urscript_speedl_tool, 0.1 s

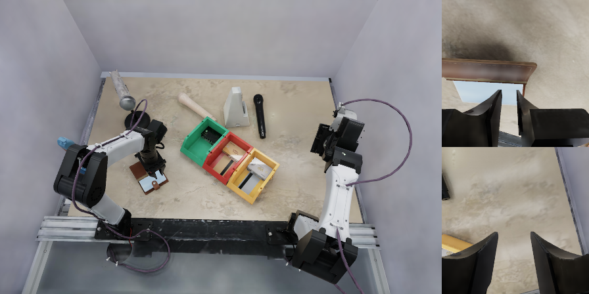R 364 763 423, 21 68 70, 96 0 -28, 49. L -249 931 388, -11 99 3, 80 7 59, 18. Camera 950, 1 88 48, 100 -1 0

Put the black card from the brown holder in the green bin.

speedl(in_tool([0.000, 0.000, 0.000, 0.00, 0.00, 0.00]), a=5) # right
rq_move(113) # right
speedl(in_tool([0.000, -0.035, -0.002, 0.00, 0.00, 0.00]), a=5) # left
rq_move(200) # left
